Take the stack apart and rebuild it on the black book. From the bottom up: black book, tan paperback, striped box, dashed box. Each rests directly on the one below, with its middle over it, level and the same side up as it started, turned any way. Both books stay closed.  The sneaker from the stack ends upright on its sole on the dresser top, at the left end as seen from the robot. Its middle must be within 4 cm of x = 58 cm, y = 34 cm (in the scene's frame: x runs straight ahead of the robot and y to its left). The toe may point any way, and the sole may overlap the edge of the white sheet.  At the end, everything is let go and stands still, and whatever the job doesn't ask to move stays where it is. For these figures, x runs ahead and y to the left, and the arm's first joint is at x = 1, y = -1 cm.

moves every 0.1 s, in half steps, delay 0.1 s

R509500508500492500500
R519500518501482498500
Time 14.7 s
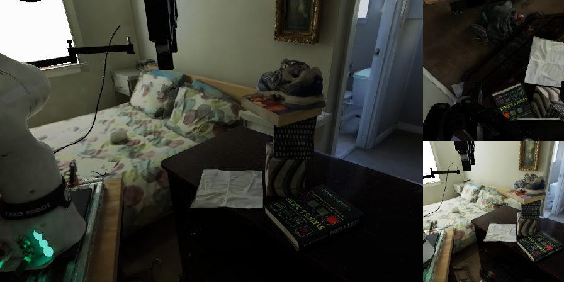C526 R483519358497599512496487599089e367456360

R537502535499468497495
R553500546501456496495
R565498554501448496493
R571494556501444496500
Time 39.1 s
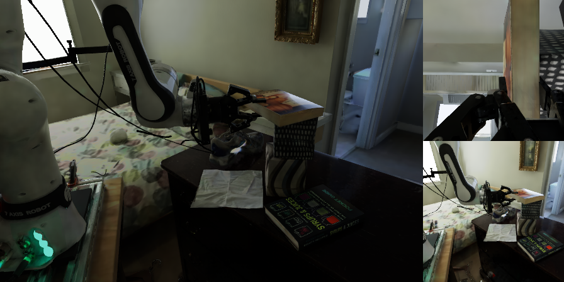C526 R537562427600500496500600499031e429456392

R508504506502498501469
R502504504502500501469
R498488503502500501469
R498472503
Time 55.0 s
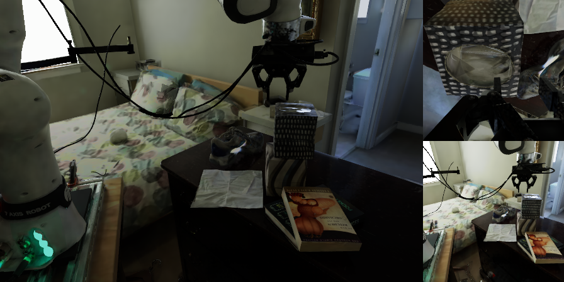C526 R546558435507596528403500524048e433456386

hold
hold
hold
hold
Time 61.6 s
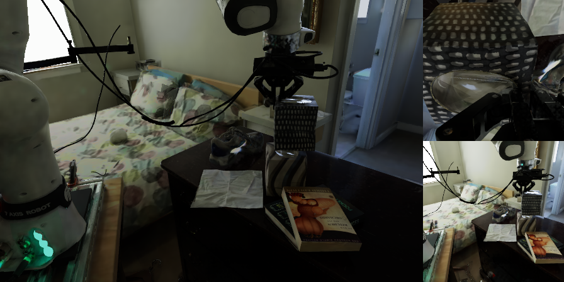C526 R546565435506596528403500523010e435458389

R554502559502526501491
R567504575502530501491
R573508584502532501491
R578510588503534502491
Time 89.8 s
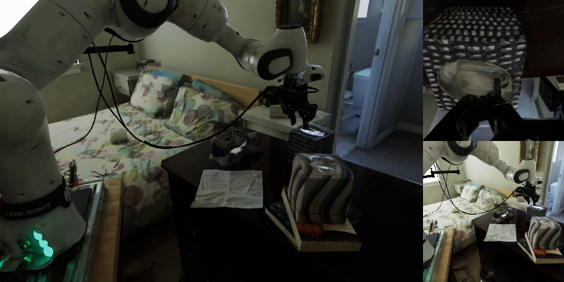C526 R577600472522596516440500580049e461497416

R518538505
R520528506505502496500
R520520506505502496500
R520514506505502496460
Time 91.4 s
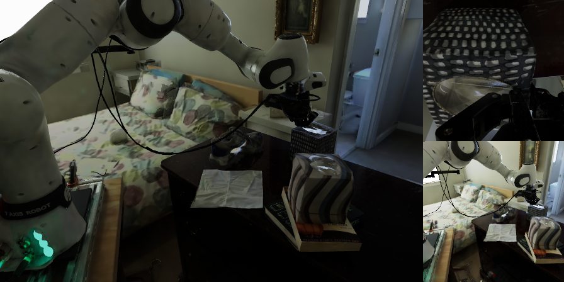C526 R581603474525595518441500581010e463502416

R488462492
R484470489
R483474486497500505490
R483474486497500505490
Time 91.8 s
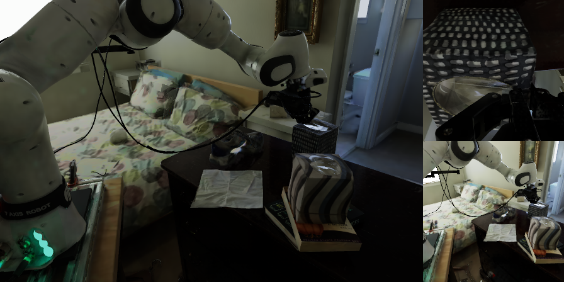C526 R581601475526595519441500581010e463501416

R483474486497500505490
R482476487
R485482490
R486492493
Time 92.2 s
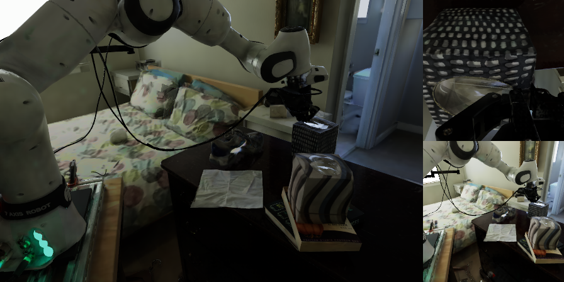C526 R581598474524595519441499581010e462500415

R487502494
R492506494
R497506498
hold
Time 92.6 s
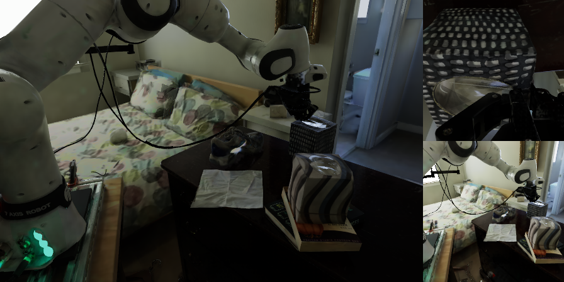C526 R578598473522596518441499581010e461498415

R507500500
R507498500
R506498502
R506498502
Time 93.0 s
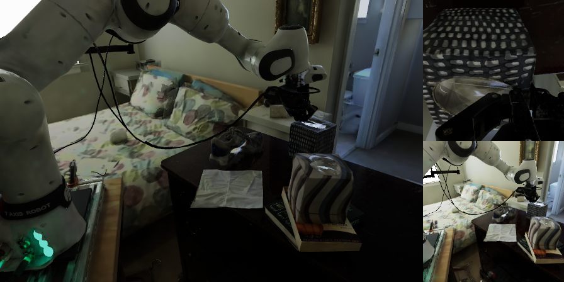C526 R579598473523596517441500580010e461498415

R505498503
R503500502
hold
hold
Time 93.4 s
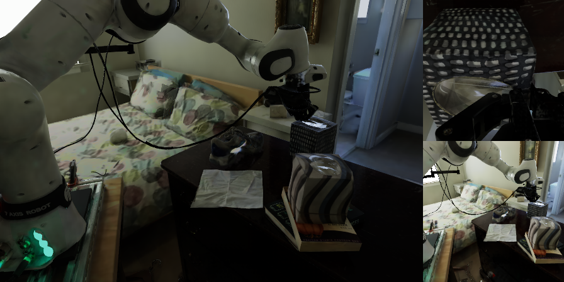C526 R579597473524596517441500581010e461497415

hold
R497480486500504500490
R495460472502508501490
R489424446501514503490
R482394424501518503490
R472374410501522506490
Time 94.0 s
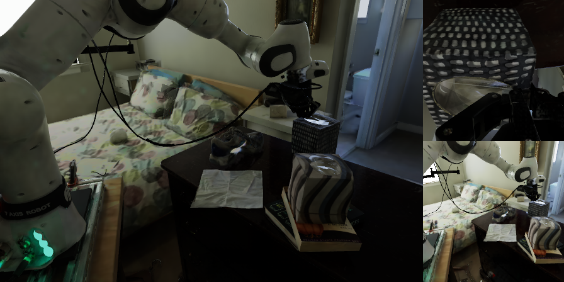C526 R581590468526595516446500584010e459492413

R459366404502522508490
R451366403500524510490
R449370402500524510490
R447380398500526510490
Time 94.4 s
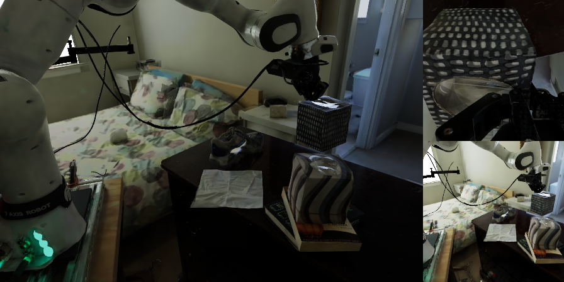C526 R580569454528595514457500590010e453478407

R446390392502526511490
R448416396503526509490
R452438401503524509490
R454456408502524508490
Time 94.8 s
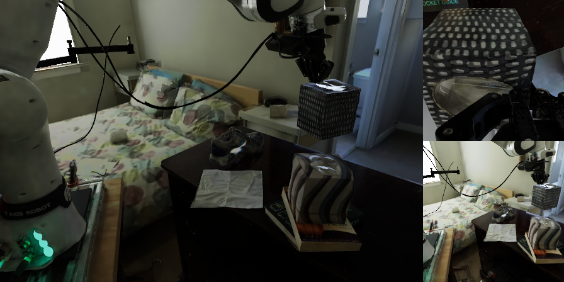C526 R576554438527596511470498595010e446468399

R461474437502516508490
R463484438502516508490
R465488432502518508490
R466488418500522507490
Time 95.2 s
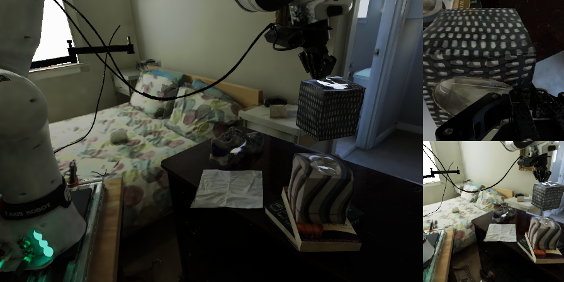C526 R573551426526596509480497598010e442462393

R469488435501518506490
R469488432502518504490
R468490430504520505490
R470492421502522504490
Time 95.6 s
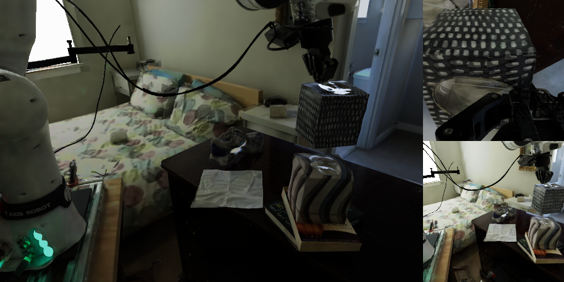C526 R569550414525597506491496599010e439459389

R476492437503516502490
R478500444503514502490
R482506451503514502490
R487512455502514501490
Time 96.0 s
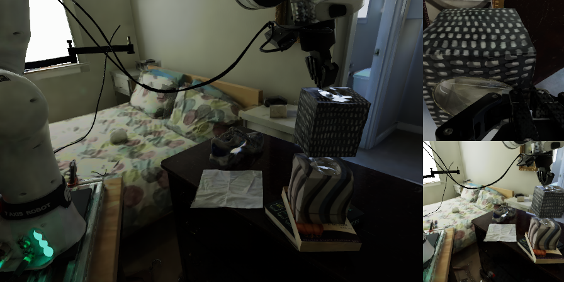C526 R566551404523597504500495600010e437457385

R492512458501512498490
R496506468501508498490
R498506479
R500506490
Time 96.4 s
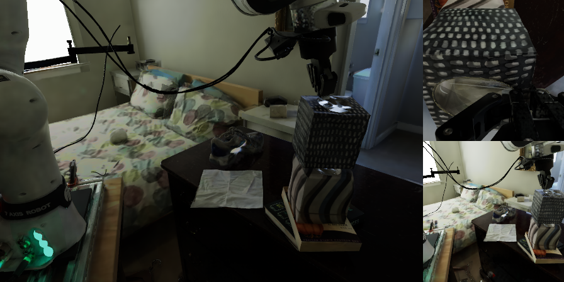C526 R565554398523597503505496600010e436457384

R503508495
R504510498
R506510499
R507512500
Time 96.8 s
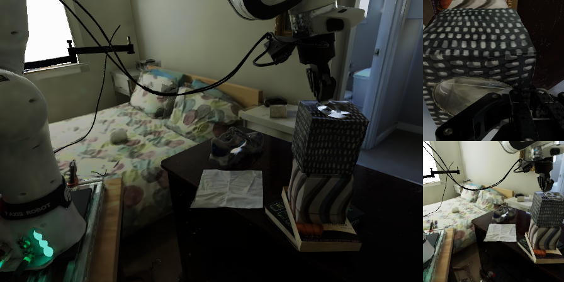C526 R564557397523597503506496600010e436457384

R509508501
R511504502
R511500505
R511500505
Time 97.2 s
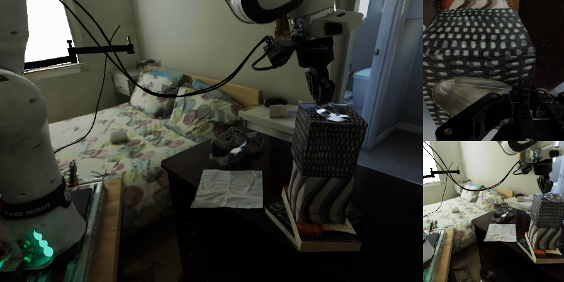C526 R563558397523597503506496600010e436457384

R511500505
R509500504
R508500503
R508500503
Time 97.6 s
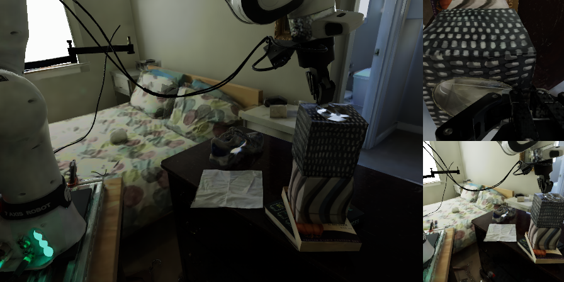C526 R564558397524597503506495600010e436457384

R508500503
R506500502
R506500502
R504500501
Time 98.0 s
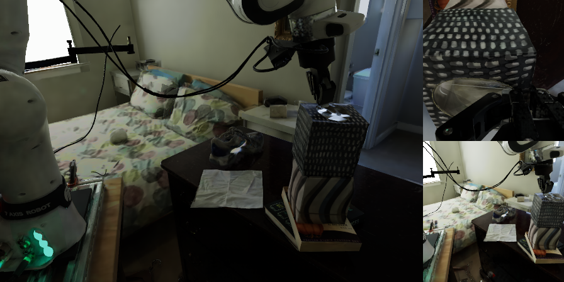C526 R564558398524597504506495600010e436457384

hold
hold
hold
hold
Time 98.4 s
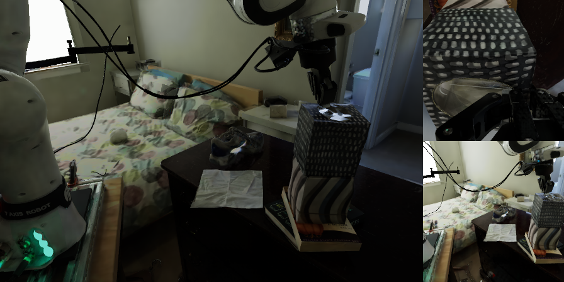C526 R565558398524597504505495600010e437457385

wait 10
R496500499500502500539
R497500501500502500539
R496502499500502500538
R496502499500502500528
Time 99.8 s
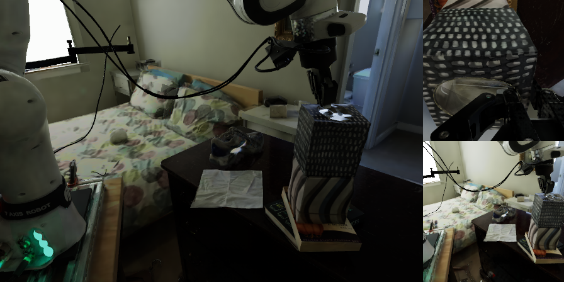C526 R565558398524597504505495600030e437457384

R493484500500502500519
R490468500500502500509
R484448499
R478436497
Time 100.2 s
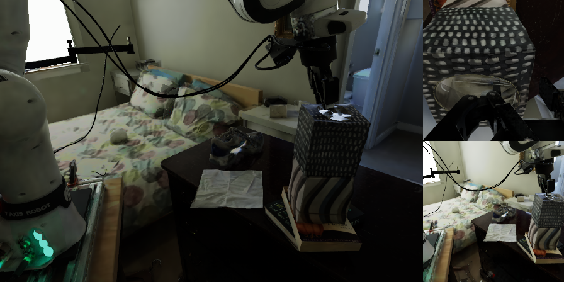C526 R565555398524597505505494600049e436456383

R453428484499502502509
R430426471497504501509
R410430462497504501516
R393438458499504502509
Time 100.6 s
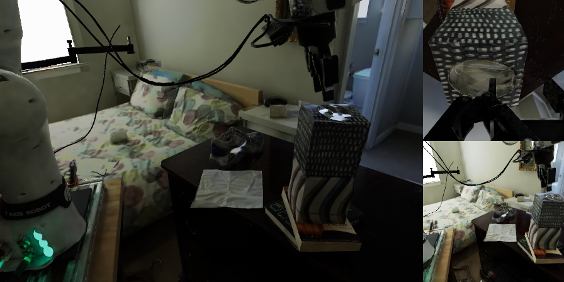C526 R561544395524597503505495600060e429453376

R397454466502504501511
R409468474
R435486489
R455502498
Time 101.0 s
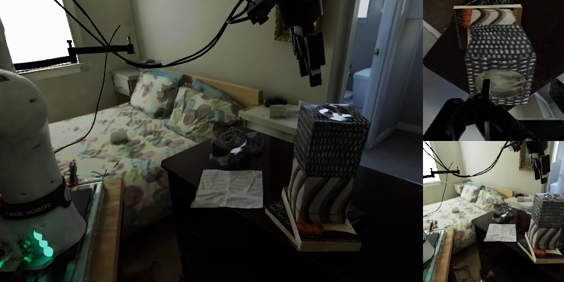C526 R550536389524597504505494600071e420450366

R472510505
R481514506
R485514507
R488512506
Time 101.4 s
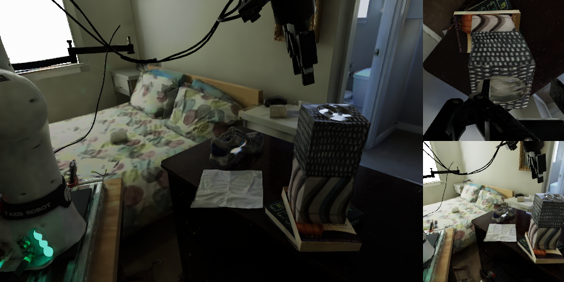C526 R548536389524597505505494600071e417449363

R489508505
R493502503
hold
hold
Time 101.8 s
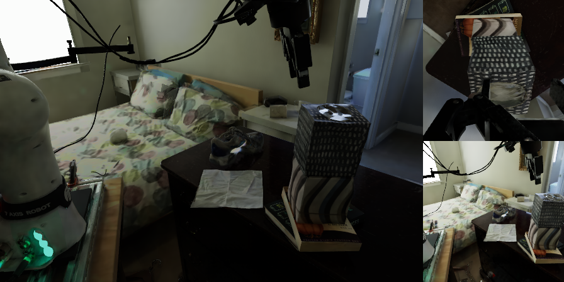C526 R546537390523597503507495600071e416449363

R504498498
R506500499
R506502499
R504502498
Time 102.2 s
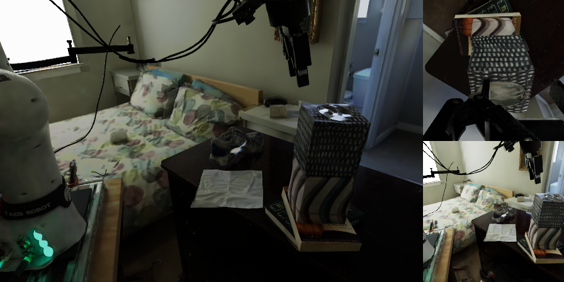C526 R546537390524597504507495600071e416449362

R504502498
R504502498
R504502498
R504502498
R504502498
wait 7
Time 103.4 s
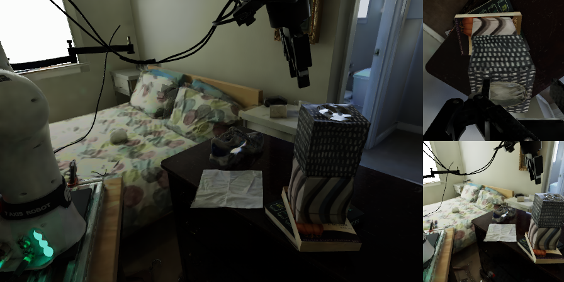C526 R546537390524597503507495600071e416449362

hold
hold
hold
hold
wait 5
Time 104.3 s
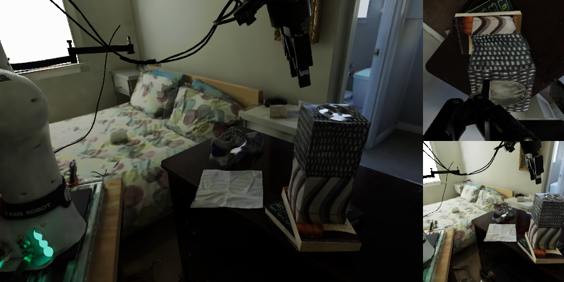C526 R547537390524597503507495600071e416449362

hold
hold
hold
hold
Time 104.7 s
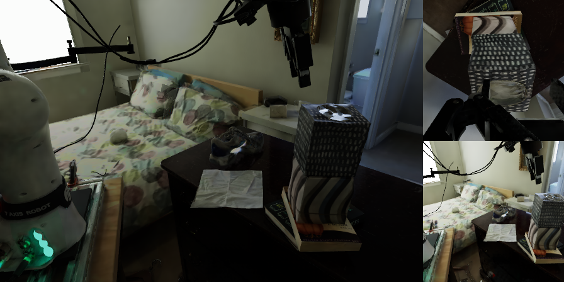C526 R547537390524597503507495600071e416449363

done
